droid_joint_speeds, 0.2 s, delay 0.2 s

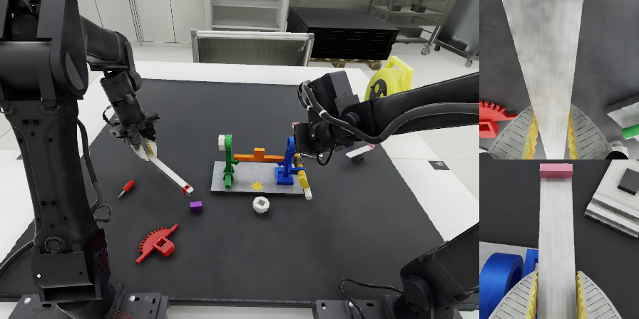R joints 27 84 44 -8 12 13, 362 -128 141, 70 10 -71, 14 -99 1, 20. L joints 9 118 90 -78 15 -44, 329 261 106, -22 -28 -93, 79 -62 0, 16. Camera -155 38 522, 76 -1 -65, 2 -100 4

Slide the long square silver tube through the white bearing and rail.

[0.00, 0.00, 0.00, 0.00, 0.00, 0.00, 1.00, 0.10, -0.08, -0.01, 0.07, 0.25, -0.62, 1.00]
